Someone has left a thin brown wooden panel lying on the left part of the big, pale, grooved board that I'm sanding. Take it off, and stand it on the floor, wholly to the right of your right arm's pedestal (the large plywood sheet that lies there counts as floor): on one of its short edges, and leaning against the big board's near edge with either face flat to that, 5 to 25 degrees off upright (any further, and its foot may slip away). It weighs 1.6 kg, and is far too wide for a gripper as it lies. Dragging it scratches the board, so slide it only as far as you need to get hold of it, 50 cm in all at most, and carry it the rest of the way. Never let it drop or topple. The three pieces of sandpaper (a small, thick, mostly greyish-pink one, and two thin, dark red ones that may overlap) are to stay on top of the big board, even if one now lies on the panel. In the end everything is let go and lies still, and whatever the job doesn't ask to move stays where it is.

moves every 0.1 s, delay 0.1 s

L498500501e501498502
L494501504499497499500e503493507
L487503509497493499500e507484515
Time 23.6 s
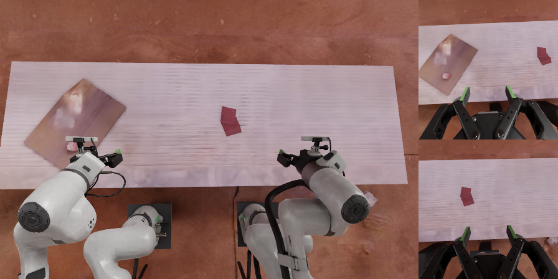C582 R591690263501589546600498502091e577644114 L411689263500588548600499501091e429643115

L477505516496487498500e511474527
L466507524494482497500e514462541
L455510532493478496500e515453556
L446515538491475496500e514447570
L438522542490472495500e510444584
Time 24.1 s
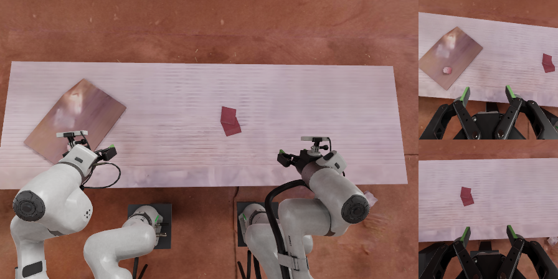C582 R591690263501589546600498502091e577644114 L400692268496590543598495521091e432635125

L432529544489469494500e503446595
L426538544488467494500e495451604
L421547543488466493500e486459611
L417556539488465493500e476469614
L413565534489465492500e465480614
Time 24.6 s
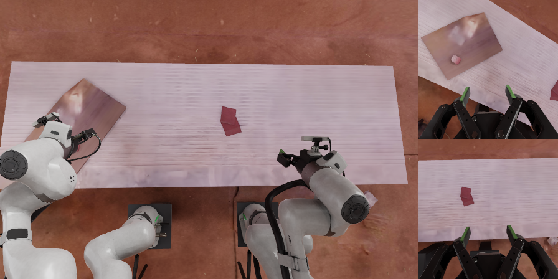C582 R591690263501589546600498502091e577644114 L374707278489596527581492559091e430620155

L412573528490465492500e455492610
L414579521491465492500e447503604
L418584514491466492500e441514595
L423587507492467492500e437523585
L429587501493469492500e436530573
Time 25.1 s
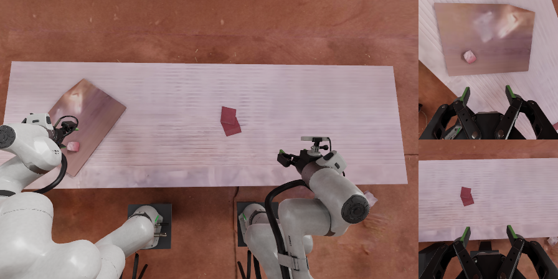C582 R591690263501589546600498502091e577644114 L343737280491599510547496588091e413619188

L436584496495471493500e437535561
L445579493496474493500e441537549
L455570492497477494500e447536538
L465558493498480495500e456533528
L475544497499484496500e466527519
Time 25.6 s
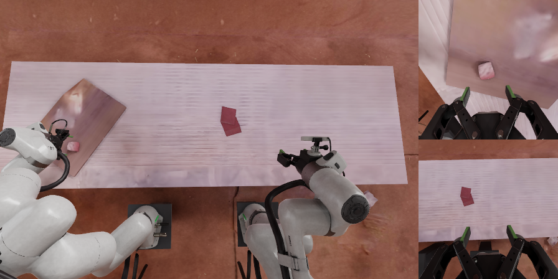C582 R591690263501589546600498502091e577644114 L324768272498600500517501598091e394630206

L484528501500489497500e477519512
L491513506501493498500e487511506
L495502508502495499500
L498497509502497500500
L499496508502497500500
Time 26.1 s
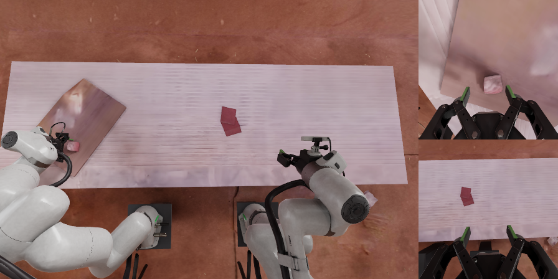C582 R591690263501589546600498502091e577644114 L320776271500600498510502600091e387636210

L499496506
L499497505
L499497505
L499497505
L499497505
L499497505
L499497505
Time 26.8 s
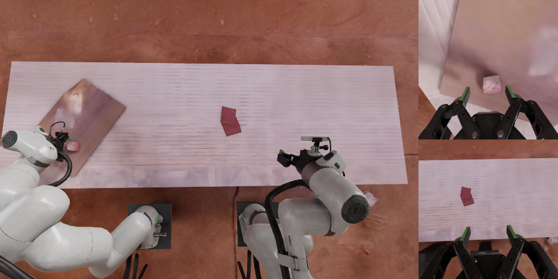C582 R591690263501589546600498502091e577644114 L320775272500600499508501600091e387636210

L500498504
L500499502
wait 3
L503503502
L506507503
L507511504500499500500
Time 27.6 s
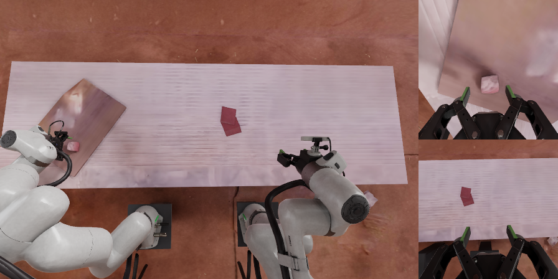C582 R591690263501589546600498502091e577644114 L320775273500600500507500600091e386636211

L507515503
L507516502
L506516501
L505512501
L504511500
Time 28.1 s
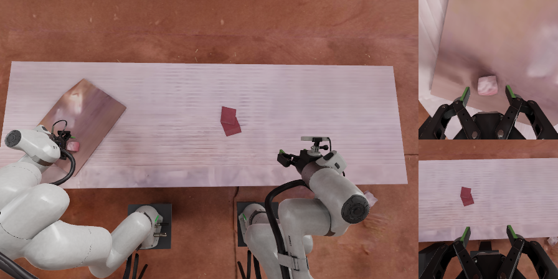C582 R591690263501589546600498502091e577644114 L322779274501600500506500600091e385637212

L503510500
L502511500
L502510500
L502508500500500500491
L502506500500500500491
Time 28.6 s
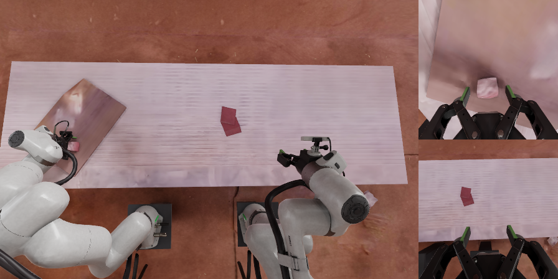C582 R591690263501589546600498502091e577644114 L322782274501600500506500600091e384638213

L502504500500500501492
L502503500
L502502500
L502503500
L503503499
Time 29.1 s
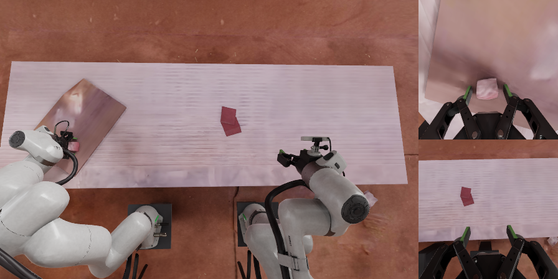C582 R591690263501589546600498502091e577644114 L322782274501600501506499600082e384639213

L503503499
L503503499
L503503499
L503503499499500500490
L503503499499500500490
L502502499499500500490
L504503498
L504503498
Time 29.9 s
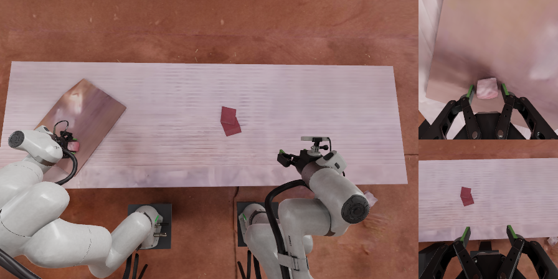C582 R591690263501589546600498502091e577644114 L321781274500600501505499600072e384638213

L504503498
L504503498
L504503498
L504503498
L504503498
L504503498499501500466
L504503498499501500466
L504503498499501500467
L506507499499501500483
L506505498499501500488
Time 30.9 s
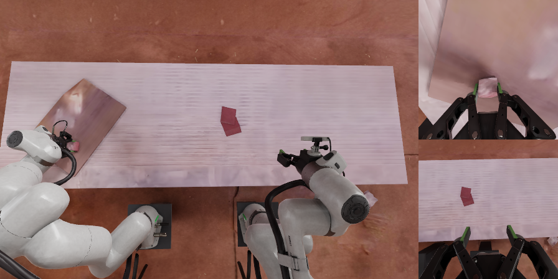C582 R591690263501589546600498502091e577644114 L321780274500600501505499600050e385637212

L506505498499501500488
L506505498499501500488
L506505498
L506505498
L506505498
L506505498
L506505498
L506505498
L506505498
L506505498
L506505498
L506505498
L506505498
L506505498
L506490498
L506475498
L515469507499499500490
L524464516499496500490
L531465521498495499490
L536473525498494499490
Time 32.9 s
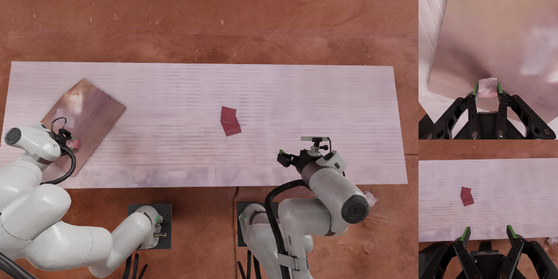C582 R591690263501589546600498502091e577644114 L325774279500600501502499600050e388636212

L538481526498493499490
L536487527498493499490
L535490528498493499490
L534491529498492499490
L532492531498492500490
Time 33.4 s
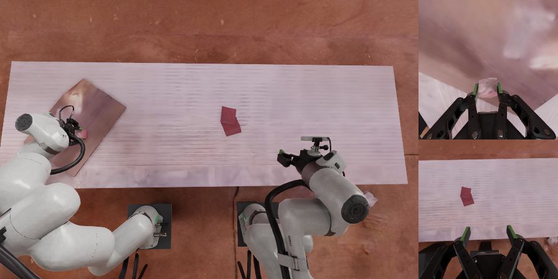C582 R591690263501589546600498502091e577644114 L339770292500600502492498600050e394634215

L522493521498495500490
L521495521498495500490
L521497523497494500490
L525498528497493500490
L518499523497495500490
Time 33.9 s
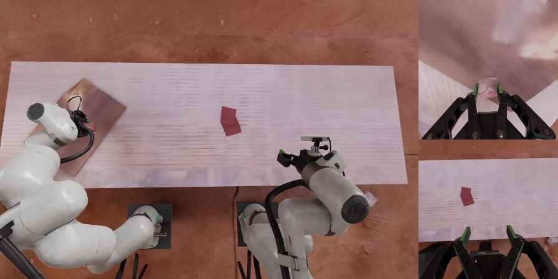C582 R591690263501589546600498502091e577644114 L349768302500600502483498599050e398634218

L520500526497495500490
L520501527497495500490
L524501531497493500490
L517501524498495500490
L519500525498495500490
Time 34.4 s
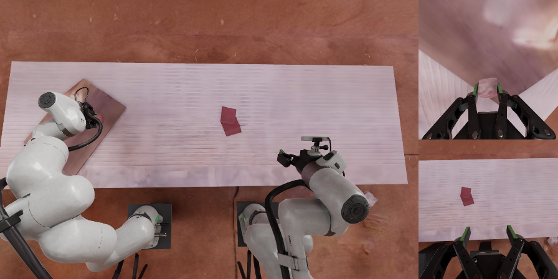C582 R591690263501589546600498502091e577644114 L359768313501600502475498597050e401637222

L520500527497495500490
L524499531497493500490
L518499525497495501490
L520500527498495501490
L520501528498494501490
